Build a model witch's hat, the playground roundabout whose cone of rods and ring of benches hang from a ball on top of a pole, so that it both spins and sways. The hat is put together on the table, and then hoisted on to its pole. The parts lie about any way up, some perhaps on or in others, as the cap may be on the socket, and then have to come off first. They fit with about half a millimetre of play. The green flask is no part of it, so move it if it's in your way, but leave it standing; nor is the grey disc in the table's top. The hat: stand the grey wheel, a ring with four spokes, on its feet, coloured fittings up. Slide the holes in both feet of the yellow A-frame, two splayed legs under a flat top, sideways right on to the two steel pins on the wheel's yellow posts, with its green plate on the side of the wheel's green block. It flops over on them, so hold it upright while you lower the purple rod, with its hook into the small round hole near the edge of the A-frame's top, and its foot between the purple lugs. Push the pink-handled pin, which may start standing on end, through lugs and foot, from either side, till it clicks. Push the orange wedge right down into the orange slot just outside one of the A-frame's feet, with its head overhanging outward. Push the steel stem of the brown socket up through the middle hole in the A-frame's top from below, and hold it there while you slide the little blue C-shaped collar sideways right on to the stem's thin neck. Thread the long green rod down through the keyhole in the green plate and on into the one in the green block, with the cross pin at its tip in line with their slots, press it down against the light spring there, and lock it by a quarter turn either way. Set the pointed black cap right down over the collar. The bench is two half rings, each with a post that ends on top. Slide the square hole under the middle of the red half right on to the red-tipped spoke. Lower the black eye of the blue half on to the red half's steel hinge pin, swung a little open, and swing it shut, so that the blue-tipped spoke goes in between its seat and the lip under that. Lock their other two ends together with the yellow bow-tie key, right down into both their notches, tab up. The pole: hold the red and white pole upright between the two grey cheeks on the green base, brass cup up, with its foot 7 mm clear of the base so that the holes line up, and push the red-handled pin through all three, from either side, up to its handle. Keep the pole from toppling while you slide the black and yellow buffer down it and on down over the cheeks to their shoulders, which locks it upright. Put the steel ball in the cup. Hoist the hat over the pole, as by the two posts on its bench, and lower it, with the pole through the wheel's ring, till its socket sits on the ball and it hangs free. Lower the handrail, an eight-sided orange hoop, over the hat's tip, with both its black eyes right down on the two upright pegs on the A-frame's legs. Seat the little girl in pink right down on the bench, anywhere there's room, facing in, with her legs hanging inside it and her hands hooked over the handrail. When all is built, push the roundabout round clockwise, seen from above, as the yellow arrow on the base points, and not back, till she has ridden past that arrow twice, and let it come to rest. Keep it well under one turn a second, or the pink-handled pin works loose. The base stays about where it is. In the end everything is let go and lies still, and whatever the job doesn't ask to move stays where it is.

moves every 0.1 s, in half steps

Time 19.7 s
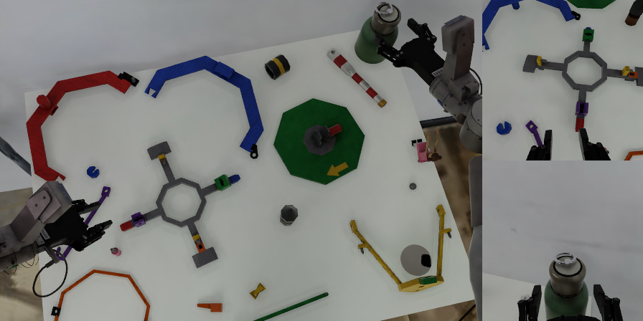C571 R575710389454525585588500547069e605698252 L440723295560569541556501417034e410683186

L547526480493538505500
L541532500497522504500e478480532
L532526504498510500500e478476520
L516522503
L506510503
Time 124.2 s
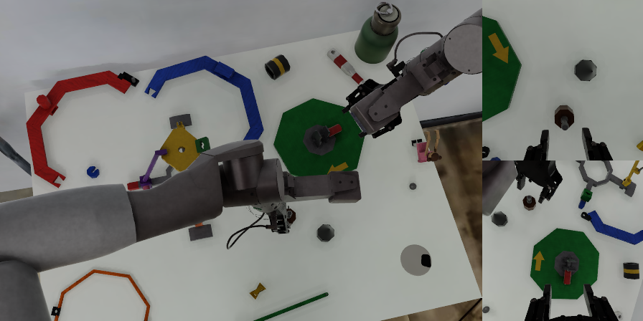C571 R551700335458591493443480580043e626621277 L522728300525597502507500400043e435639268

L508524500
L507528495
L507522497
L505520497e513494505
L504518499e513490507
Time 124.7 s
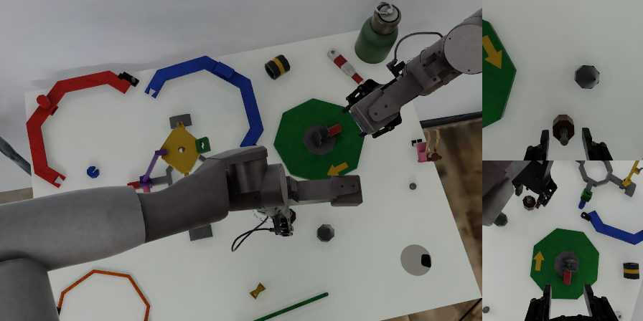C571 R551700335458591493443480580043e626621277 L524734299526597501507500400043e437641269

L500514502
L502512500502500502493
L504514499500502500493
L503512496498502500495
L500508498
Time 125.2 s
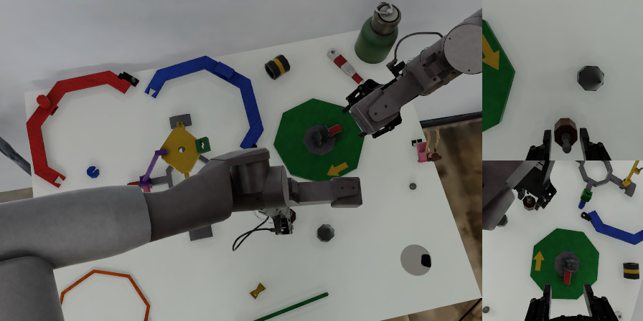C571 R551700335458591493443480580043e626621277 L524736300525597502507500400036e439640270

L500504498500500500463
L500504498500500500463
L500502498500500500472e504492501
L500502498500500500472e504492501
L498502498500500502472
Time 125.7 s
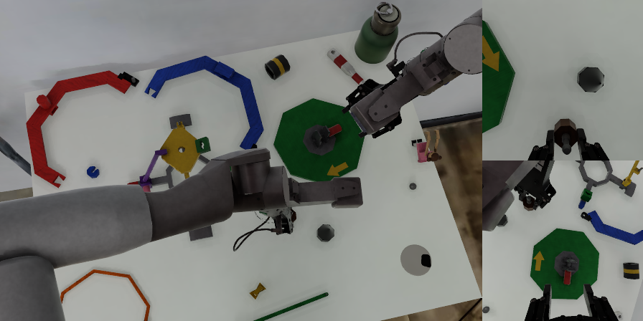C571 R551700335458591493443480580043e626621277 L525737300525597502507500400029e439640270

hold
hold
hold
hold
R496502491497502507500 L500484498
R491504482495504515500 L500464498
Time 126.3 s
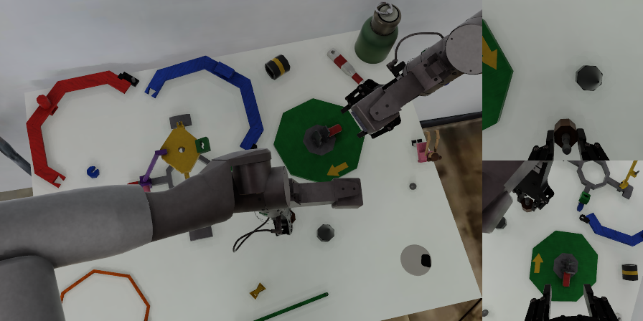C571 R550700334455589492445479581043e628622276 L524735299524597501507500400029e439638270

R489512461488508532500 L505448507509522498490
R482514446483510544500 L507442516517540497490
R486520436480514551500 L503452517520552500490
R483522430477516555500 L503460517520558500490
R485526428475516554500 L501464515520560502490
